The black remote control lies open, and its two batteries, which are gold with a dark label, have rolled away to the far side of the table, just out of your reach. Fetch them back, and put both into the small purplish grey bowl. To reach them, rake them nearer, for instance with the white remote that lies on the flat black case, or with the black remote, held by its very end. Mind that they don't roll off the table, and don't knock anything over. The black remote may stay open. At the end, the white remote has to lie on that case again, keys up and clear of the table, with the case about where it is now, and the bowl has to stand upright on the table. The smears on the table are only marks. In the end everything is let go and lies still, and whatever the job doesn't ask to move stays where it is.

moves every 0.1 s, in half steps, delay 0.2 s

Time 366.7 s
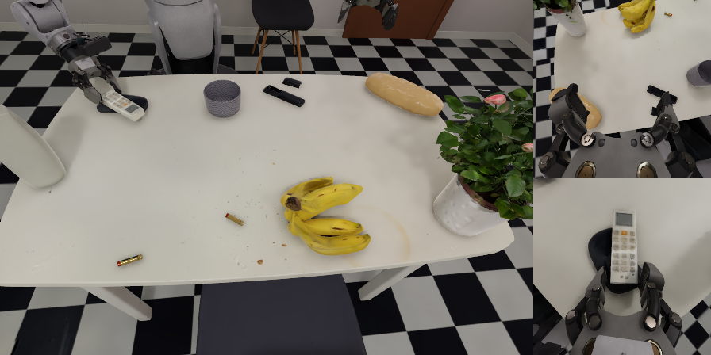C553 R400627412560566455444494417055e344554512 L571577433492558419400500510121e521561536

R500500500500500500460
R500500500500500500460
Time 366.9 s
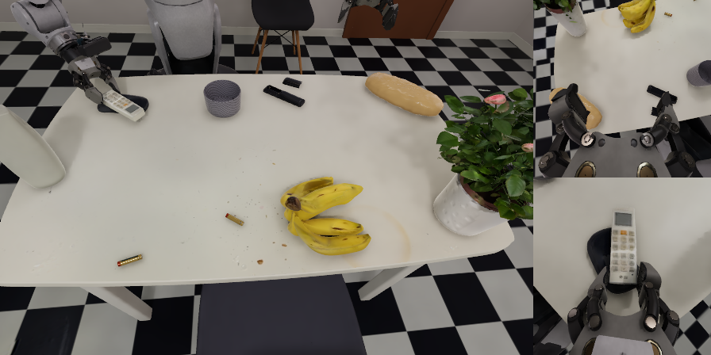C553 R400627412560566455444494417050e344555511 L571577433492558419400500510121e521561536

hold
hold
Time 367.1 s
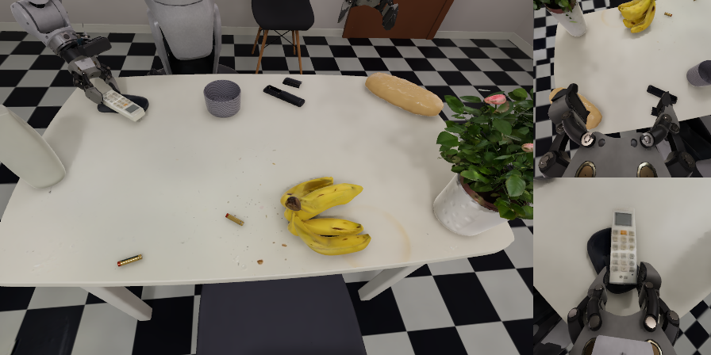C553 R400627412560566455444494417050e344555511 L571577433492558419400500510121e521561536

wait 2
R500492500
R500484500
R500468500
R500458500
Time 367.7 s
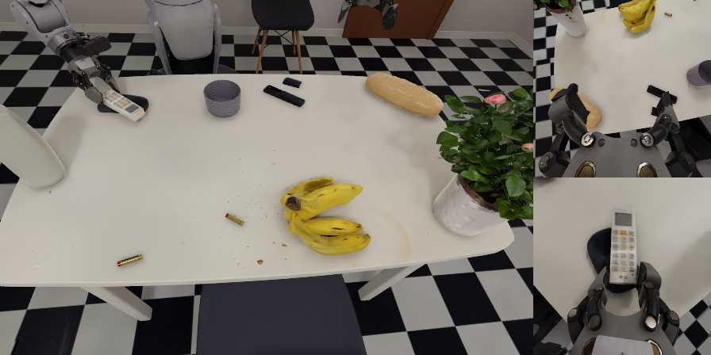C553 R400627412560566455444494417050e344555511 L571577433492558419400500510121e521561536

R500462500e478482503
R500472500e475482497
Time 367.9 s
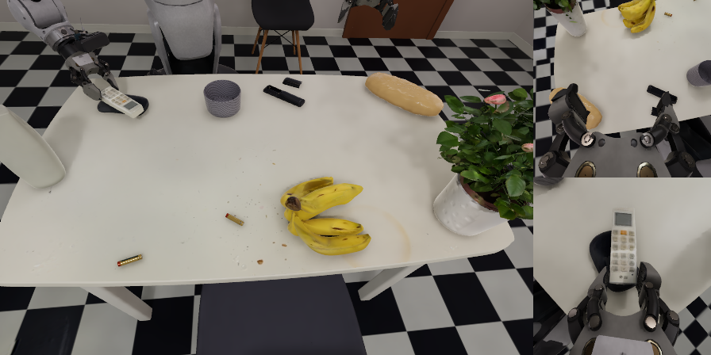C553 R400623412560566455444494417050e344553512 L571577433492558419400500510121e521561536

R499488502
R500496500
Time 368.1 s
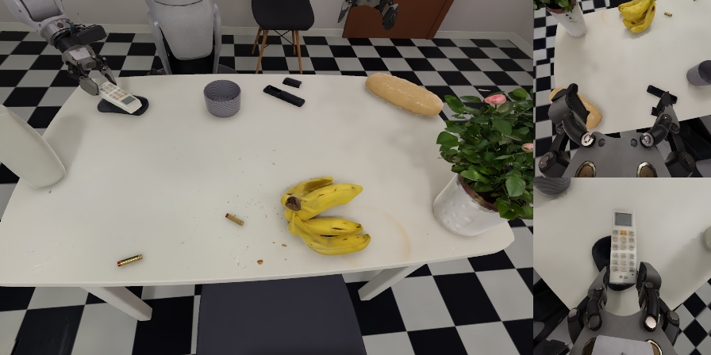C553 R400619412561565455444494417050e342552513 L571577433492558419400500510121e521561536

hold
hold
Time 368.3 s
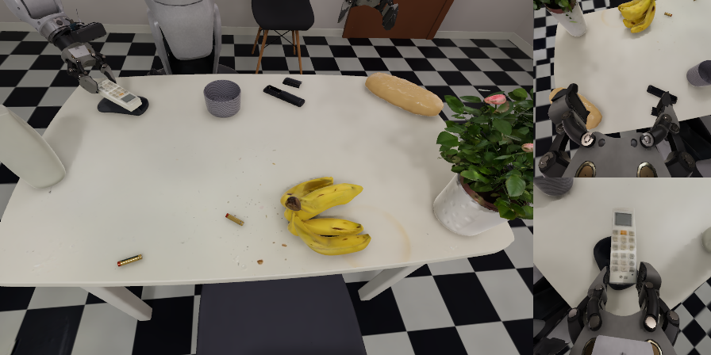C553 R400619412561566455444494417050e341551513 L571577433492558419400500510121e521561536

R506492483492496505490
R512486468485490512490
R528468436470478519490
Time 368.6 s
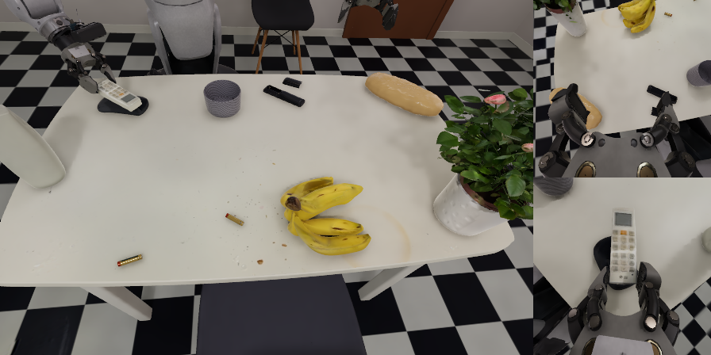C553 R400619412560566455445493417050e341551512 L571577433492558419400500510121e521561536

R537458409458470527490
R547452394452466532490
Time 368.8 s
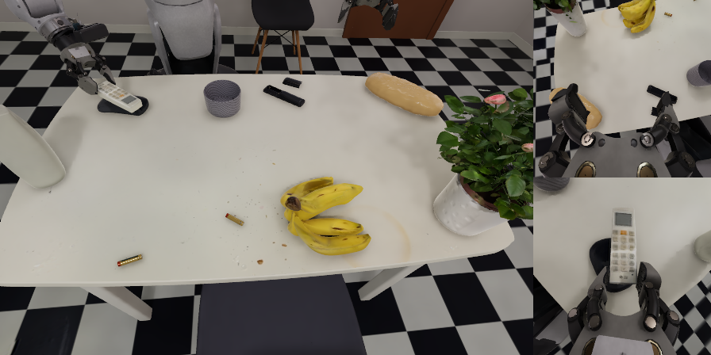C553 R401617408559566453450484415050e340553509 L571577433492558419400500510121e521561536

R549452388449464535490
R547458387450462537490
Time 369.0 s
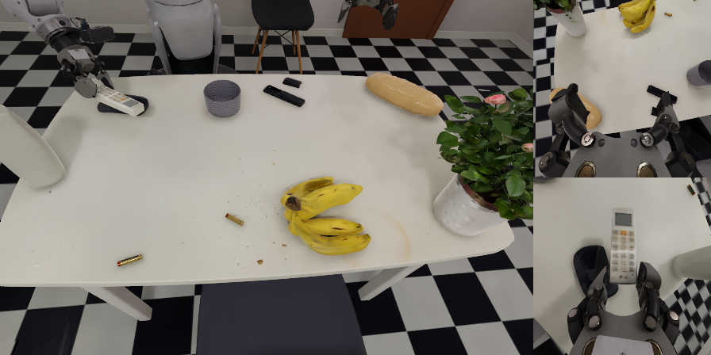C553 R405614399556565450463466414050e338556501 L571577433492558419400500510121e521561536

R547462389451464540490
R547466387455464541490
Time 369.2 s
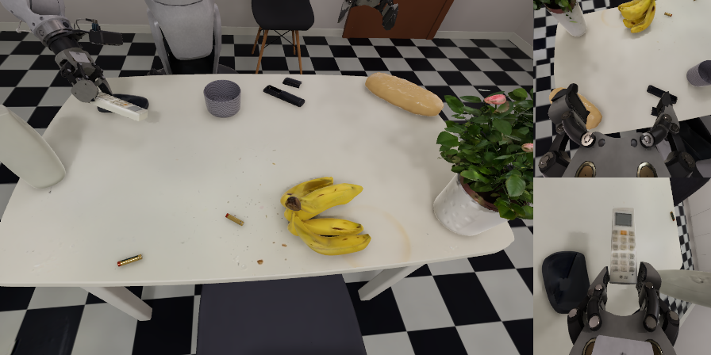C553 R409610387555564445480447418050e336559490 L571577433492558419400500510121e521561536

R549468390457464542490
R545470387456464546490
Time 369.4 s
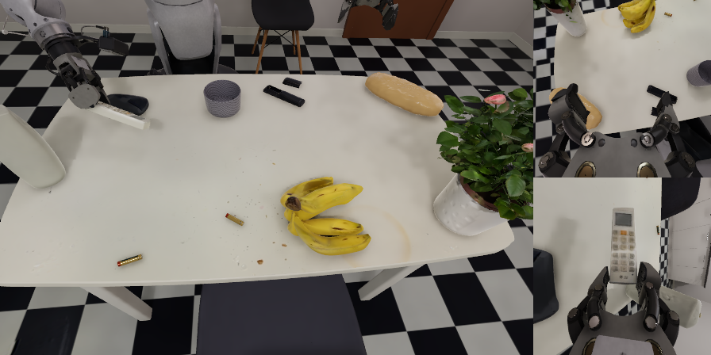C553 R413607376552562442499432427050e335561477 L571577433492558419400500510121e521561536

R545474389458464546490
R545478387460466547490
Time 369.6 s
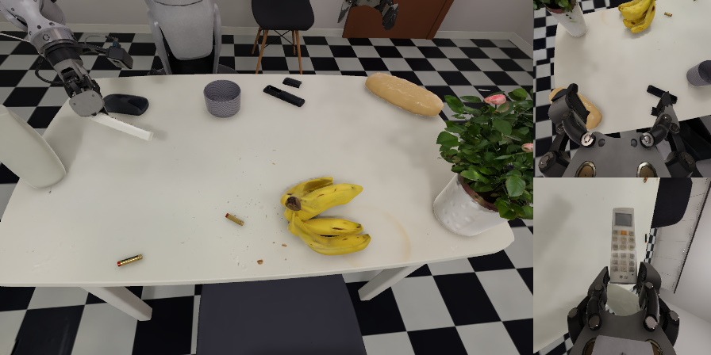C553 R418605365550561439520423440050e336561465 L571577433492558419400500510121e521561536

R544480386461468550490
R545482389464466551490
